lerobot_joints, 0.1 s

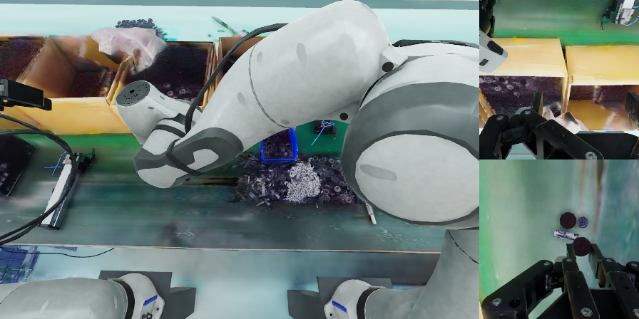R joints 27 37 30 -106 -25 135 -18, 367 223 57, -1 0 -100, -100 -1 1, 21. L joints 6 -59 16 -159 7 126 15, 346 427 380, 46 0 -89, -2 100 -1, 88. Camera 67 13 713, 46 1 -89, 3 -100 0
{"right_j1.pos": 27.0, "right_j2.pos": 37.2, "right_j3.pos": 30.0, "right_j4.pos": -105.6, "right_j5.pos": -25.4, "right_j6.pos": 135.4, "right_j7.pos": -18.4, "right_grip.pos": 23, "left_j1.pos": 6.0, "left_j2.pos": -59.1, "left_j3.pos": 16.2, "left_j4.pos": -158.7, "left_j5.pos": 7.2, "left_j6.pos": 126.5, "left_j7.pos": 14.6, "left_grip.pos": 100}

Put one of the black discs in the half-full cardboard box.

{"right_j1.pos": 27.0, "right_j2.pos": 37.1, "right_j3.pos": 30.1, "right_j4.pos": -105.2, "right_j5.pos": -25.5, "right_j6.pos": 134.9, "right_j7.pos": -18.6, "right_grip.pos": 0, "left_j1.pos": 6.0, "left_j2.pos": -59.1, "left_j3.pos": 16.2, "left_j4.pos": -158.7, "left_j5.pos": 7.2, "left_j6.pos": 126.5, "left_j7.pos": 14.6, "left_grip.pos": 100}
